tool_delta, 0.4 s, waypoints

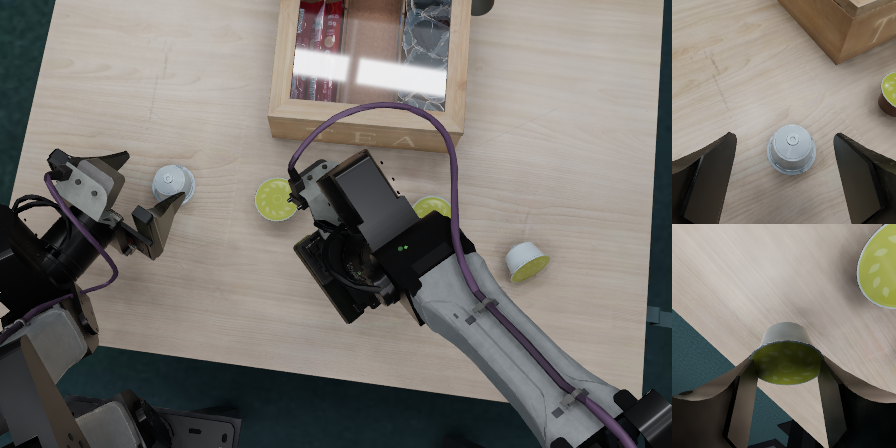R 20 889 108, -35 93 10, 75 21 63, 47. L -220 881 233, 55 22 80, 82 0 -57, 80. Camera 950, 0 98 20, 100 0 0

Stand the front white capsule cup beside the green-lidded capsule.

R510511509471481529463 L490508500494504500499
